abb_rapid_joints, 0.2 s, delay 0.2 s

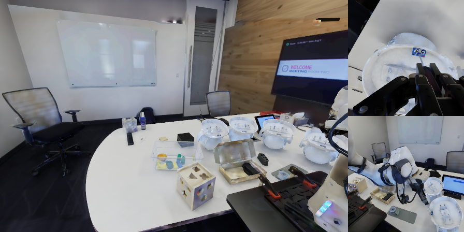R joints -127 44 64 -127 -89 148 53, 303 -526 263, 16 -37 -91, 81 58 -9, 14. Camera -150 634 655, 89 -29 -35, -29 -96 3
MoveAbsJ [-126.7,43.7,63.9,-127.2,-88.8,147.7,53.3], vmax, fine, tool0;
g_MoveTo 13.7;

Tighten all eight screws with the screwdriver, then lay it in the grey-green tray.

MoveAbsJ [-126.6,43.6,64.1,-127.5,-89.5,147.6,49.8], vmax, fine, tool0;
g_MoveTo 0.0;
